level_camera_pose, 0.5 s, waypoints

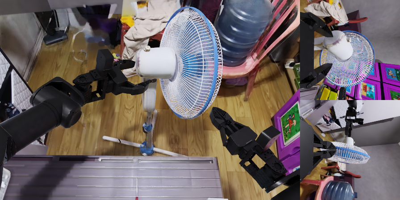R 221 647 387, -52 5 85, 85 9 52, 0. L -7 634 542, 81 27 53, 55 0 -84, 94. Camera 902, 1 83 56, 100 -2 0
R555662347448505585585509552000 L498658385581527553555500416094

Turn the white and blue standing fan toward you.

R561663353436504577577507564000 L498658384581526553555500416094
